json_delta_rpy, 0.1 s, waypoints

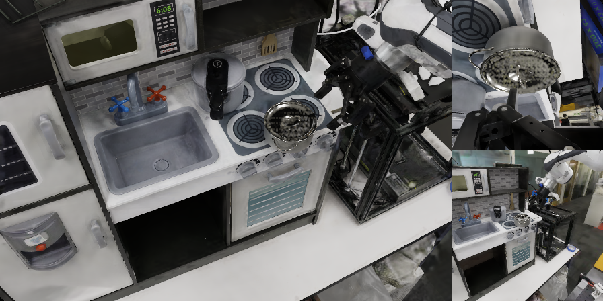R 582 37 643, 11 59 -80, -96 26 6, 88. Camera 58 501 1399, 55 -25 -80, -41 -91 0

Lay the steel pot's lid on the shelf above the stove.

{"arm": {"position": {"x": 32.1, "y": -6.4, "z": 5.8}, "rotation": {"roll": 3.4, "pitch": -3.1, "yaw": 5.0}}}
